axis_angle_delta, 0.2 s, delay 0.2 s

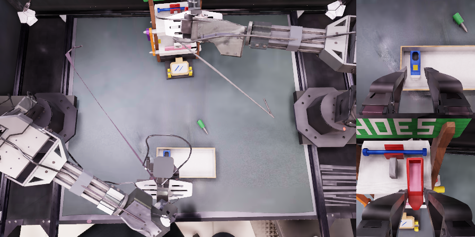R 255 -14 183, 61 4 -79, 7 -100 0, 22. L -158 67 79, 58 -2 -81, -4 -100 0, 27. Camera -160 30 802, 21 0 -98, -2 -100 0

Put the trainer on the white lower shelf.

right position: 1.5 0.3 0.0; rotation: 0.85 -0.17 0.50 0.3; gripper: 0.0
left position: 0.0 0.0 0.0; rotation: -0.47 -0.34 -0.81 0.1; gripper: 2.7
